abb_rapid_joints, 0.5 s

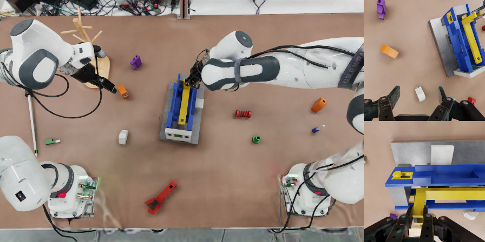R joints 38 15 12 -123 38 160 114, 415 -7 182, 7 49 -87, -99 14 0, 18. L joints -52 -36 28 -156 -4 133 4, 333 316 271, 0 -35 -94, -47 -83 31, 70. Camera -86 22 1039, 34 0 -94, -1 -100 0
T_ROB_R: MoveAbsJ [38.2,15.0,11.6,-123.3,37.7,160.2,114.0], vmax, fine, tool0;
T_ROB_R: g_MoveTo 18.4;
T_ROB_L: MoveAbsJ [-51.8,-36.2,28.1,-155.9,-3.6,132.9,3.5], vmax, fine, tool0;
T_ROB_L: g_MoveTo 69.7;

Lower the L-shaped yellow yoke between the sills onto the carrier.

T_ROB_R: MoveAbsJ [38.1,16.6,12.0,-122.7,37.8,162.2,113.2], vmax, fine, tool0;
T_ROB_R: g_MoveTo 0.0;
T_ROB_L: g_MoveTo 69.5;
